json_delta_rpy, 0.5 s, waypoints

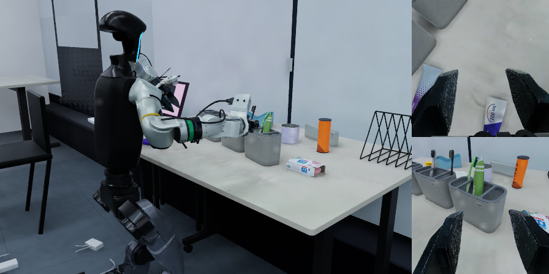R 276 -286 174, 88 46 -15, 46 -89 -2, 44. L 244 107 170, 46 -45 -77, -83 -53 -18, 45. Camera -510 -1138 450, 56 78 -27, 81 -59 -1

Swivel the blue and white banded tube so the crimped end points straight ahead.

{"right": {"position": {"x": 0.1, "y": 0.1, "z": 0.1}, "rotation": {"roll": -0.1, "pitch": 0.0, "yaw": 0.0}}, "left": {"position": {"x": -46.7, "y": 28.3, "z": -46.0}, "rotation": {"roll": 10.0, "pitch": 13.8, "yaw": -6.7}, "grip": 0.62}}
